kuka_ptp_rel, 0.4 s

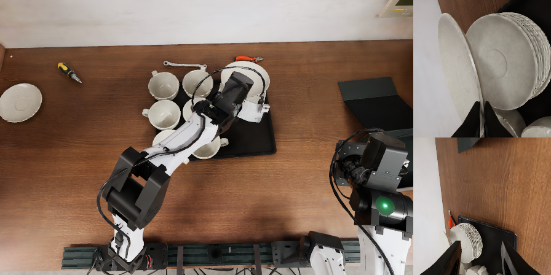R joints -14 48 52 -52 -1 81, 243 -306 242, 65 -15 -74, -75 2 -66, 36. L joints -39 116 88 -16 -11 79, 455 -67 152, 66 -29 -69, -64 26 -72, 5. Camera 31 24 920, 35 1 -94, -2 -100 -1

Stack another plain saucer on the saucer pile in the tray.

R: GRIP(35.7)
L: PTP_REL {A1 -0.04, A2 -0.03, A3 -0.09, A4 -0.03, A5 -0.04, A6 0.11}
L: GRIP(0.0)
